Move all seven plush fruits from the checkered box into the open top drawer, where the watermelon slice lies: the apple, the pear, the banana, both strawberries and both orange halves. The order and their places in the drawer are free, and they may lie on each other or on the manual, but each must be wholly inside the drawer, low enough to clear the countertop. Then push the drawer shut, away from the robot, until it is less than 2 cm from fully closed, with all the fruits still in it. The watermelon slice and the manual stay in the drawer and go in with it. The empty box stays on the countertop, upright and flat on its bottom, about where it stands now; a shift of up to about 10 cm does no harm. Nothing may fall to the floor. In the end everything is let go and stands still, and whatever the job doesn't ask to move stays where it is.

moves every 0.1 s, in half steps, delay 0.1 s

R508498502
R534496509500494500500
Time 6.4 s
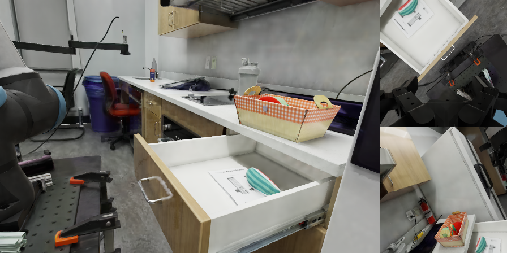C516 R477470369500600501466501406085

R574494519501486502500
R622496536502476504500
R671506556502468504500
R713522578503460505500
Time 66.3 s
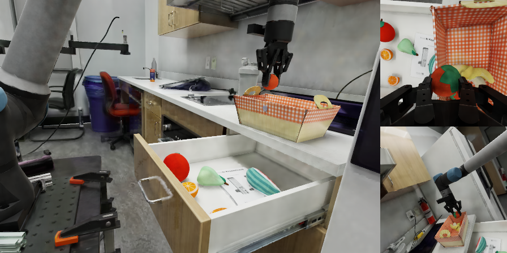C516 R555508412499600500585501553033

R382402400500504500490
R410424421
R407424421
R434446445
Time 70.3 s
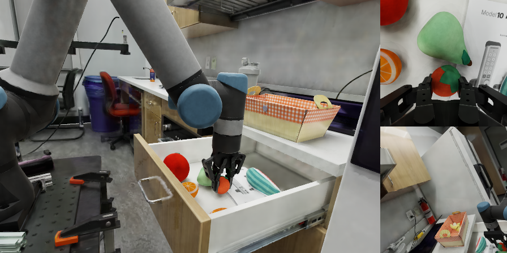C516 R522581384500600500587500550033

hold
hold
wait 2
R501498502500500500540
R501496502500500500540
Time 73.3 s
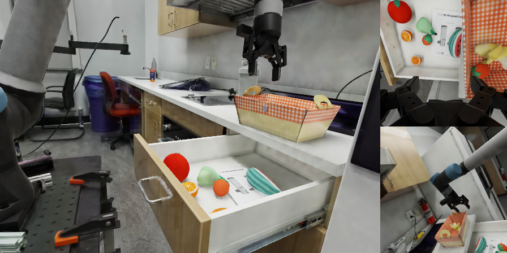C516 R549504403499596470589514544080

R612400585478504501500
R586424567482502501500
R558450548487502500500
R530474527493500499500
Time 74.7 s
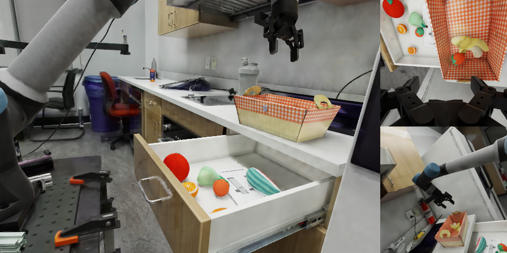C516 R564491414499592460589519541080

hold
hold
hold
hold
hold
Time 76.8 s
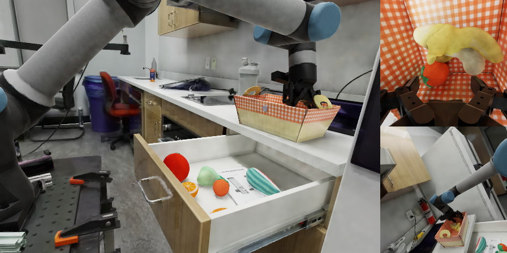C516 R580536401500592461589518541080

R501528493
R500518496
R501514497
R499508498
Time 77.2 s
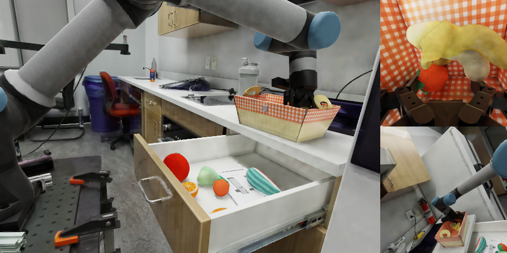C516 R580540400500592461589518541080

hold
hold
hold
hold
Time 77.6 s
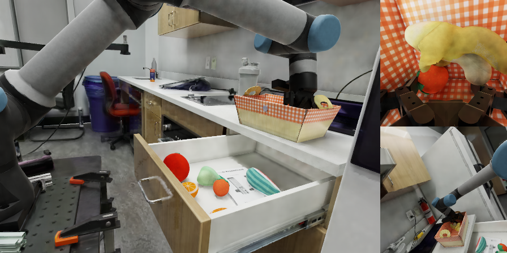C516 R580541400499592460589519541080

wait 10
R501498502501498497460
R501498502501498497460
R501498502499498498460
hold
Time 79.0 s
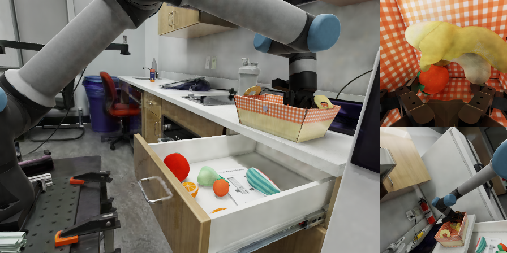C516 R580541400500592461589518541073

R499502498500500500460
R499504498501500502460
R499506498501500502460
R499504498501500502460
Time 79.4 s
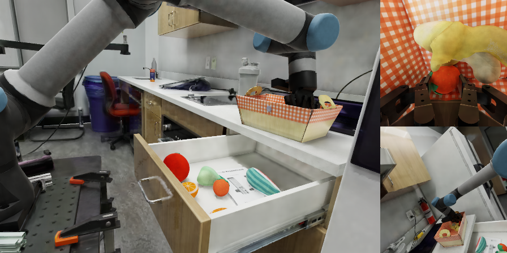C516 R581540400501592461589517542035

R499504498500500500465
R499504498498500501465
R499504498498500501465
R499504498
R499504498
R499504498
R499504498
R499480510
R500454521
R498412538
R495378550
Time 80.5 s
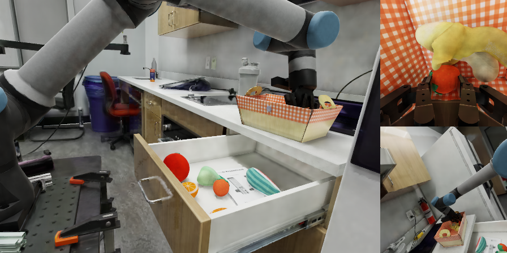C516 R580538401500592460589518542035

R477356542503504501490
R459342529508508502490
R429350500514514504490
R405358472518520504490
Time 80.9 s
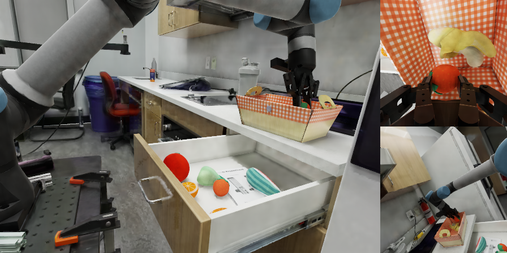C516 R578523405499592461589518541035

R386370448521522505490
R406406453516518505490
R401414442518520504490
R395416436518520504490
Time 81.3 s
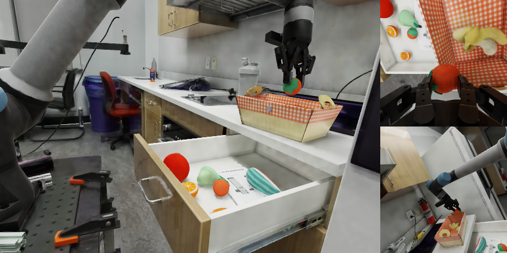C516 R567507401495595468592517535035

R383412427521522505490
R404430440516518505490
R432450457511512503490
R459472474505508502490
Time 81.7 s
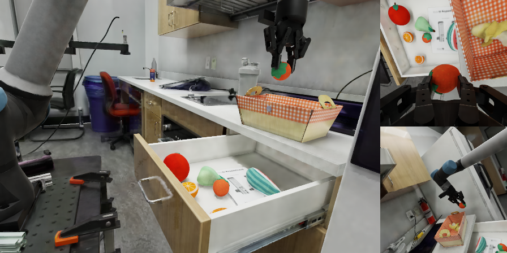C516 R555498394491597476594516529035

R479486486
R490492494
R495496496
hold
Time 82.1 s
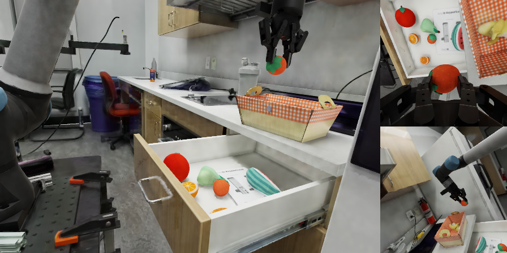C516 R551495391490597478595516527035

hold
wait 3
R502510499
R503536494503500501490
R504574482503502501490
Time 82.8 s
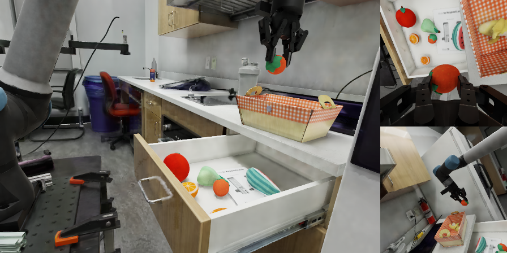C516 R551495391490597478595516527035

R503622467505504502490
R494668451506506503490
R479708436508508502490
R457740425508508502490
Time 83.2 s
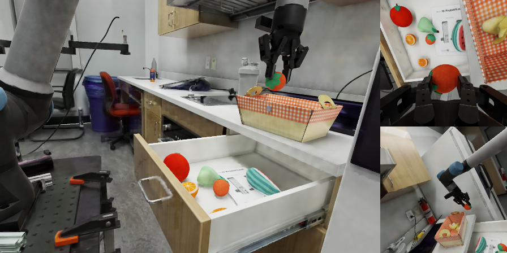C516 R551511387488597480595517525035

R459692440507506501490
R435704435508508502490
R411710432508508502490
R383724427510510501490
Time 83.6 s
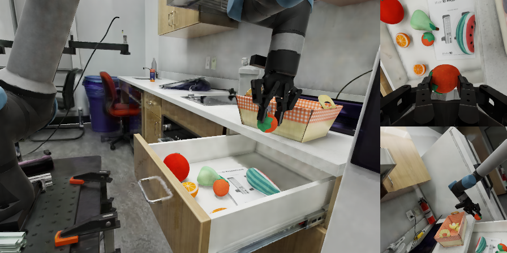C516 R546534380487598483596517523035

R400678440507508501490
R380674442507508501490
R367664447507506501490
R352658448507506501490
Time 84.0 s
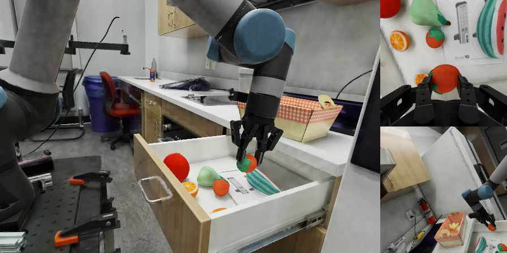C516 R533557372485598487597517520035

R350642454507506501490
R362616463507506501490
R393584474504504500490
R428552484
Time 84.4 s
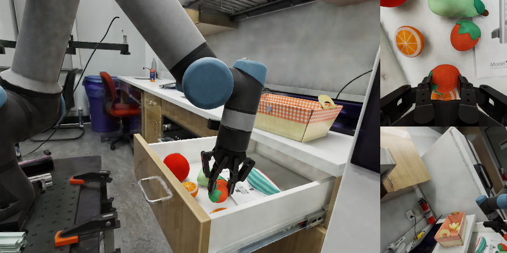C516 R516575366485598490597517518035

R459530491
R479514495
R490506499
R496502500
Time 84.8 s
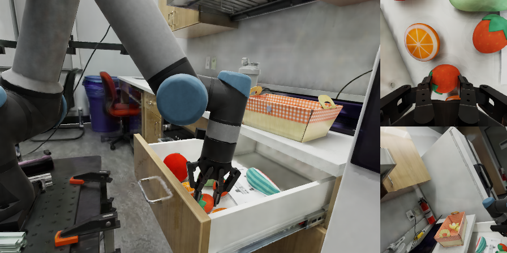C516 R510580365485598491597517517035

hold
hold
hold
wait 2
R502500499500500500540
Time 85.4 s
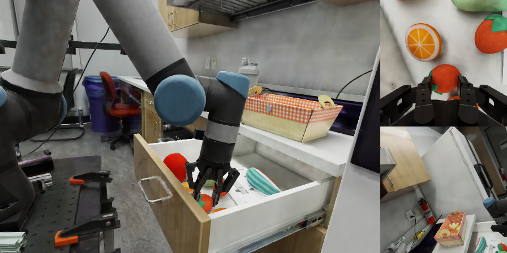C516 R509580365485598491597516517035

R502498499500500500540
R503496501500500500540
R503496501500500500540
R506470503500502500535
